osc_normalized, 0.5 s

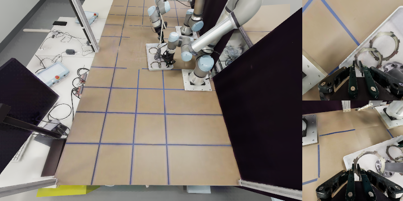R 309 -76 84, -43 17 -89, 27 96 5, 13. L 267 215 35, 0 0 -100, 78 -63 0, 18. Camera 454 1085 914, -2 -47 -88, -100 -1 3

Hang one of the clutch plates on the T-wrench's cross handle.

[0.173, -0.030, 0.470, 0.617, 0.172, 0.127, 1.00, 0.000, 0.000, 0.000, 0.000, 0.000, 0.000, 0.59]
